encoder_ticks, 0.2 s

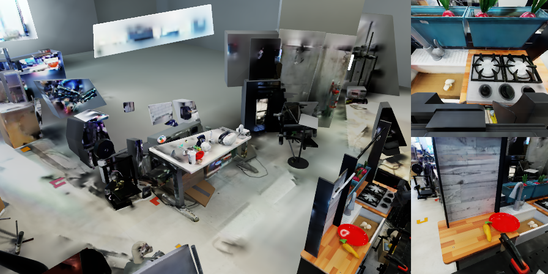R joints -56 153 111 -16 -40 -46, 390 -422 190, 76 3 -65, 3 -100 -1, 65. Camera 295 1574 1551, 62 -62 -49, -71 -71 0
1412,3790,3309,1865,1589,1530,65

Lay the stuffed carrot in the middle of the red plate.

1430,3753,3242,1901,1601,1549,57
